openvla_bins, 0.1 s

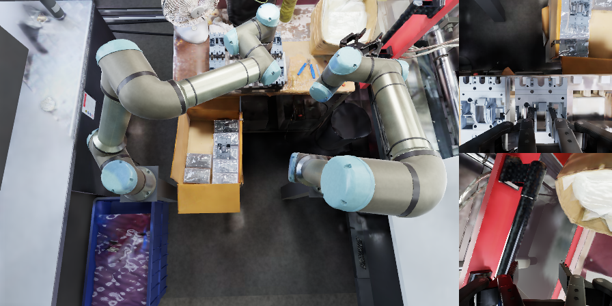R 512 -428 880, 66 -73 18, -71 -54 45, 55. L 126 -376 1094, 0 24 97, -100 2 -1, 20. Camera 1109, 0 -24 -97

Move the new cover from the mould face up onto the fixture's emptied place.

131 131 125 137 122 138 158 128 128 128 128 128 128 0
